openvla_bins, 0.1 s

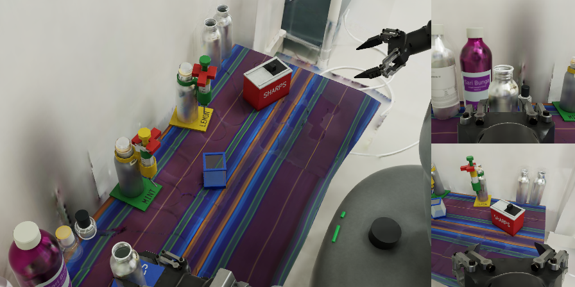R 327 -187 1306, -79 25 56, 21 -75 63, 97. L -161 225 1024, -86 -17 48, 45 -70 56, 52. Camera 1068, 0 -62 -78

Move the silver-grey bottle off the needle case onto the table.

128 128 128 128 128 128 255 120 136 123 126 129 129 30
